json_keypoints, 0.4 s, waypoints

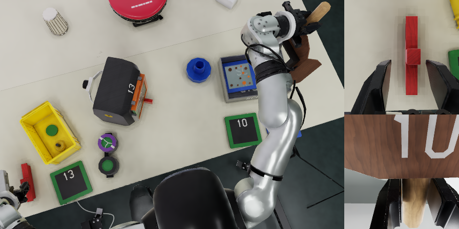R 351 -407 326, 5 -95 -29, 99 7 -9, 22. L 207 444 63, 48 0 -88, 0 -100 0, 40. Camera 81 20 955, 23 -7 -97, -28 -96 0
{"right": {"points": [345.4, -292.1, 361.6, 330.1, -408.3, 328.1, 371.7, -405.1, 324.4]}, "left": {"points": [149.4, 444.1, 168.4, 206.5, 413.9, 62.9, 206.7, 473.9, 62.9]}}

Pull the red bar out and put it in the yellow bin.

{"right": {"points": [350.7, -271.3, 350.6, 362.5, -384.8, 312.1, 380.4, -378.9, 305.4]}, "left": {"points": [150.3, 443.2, 176.2, 207.8, 412.1, 71.2, 208.0, 472.0, 70.7]}}
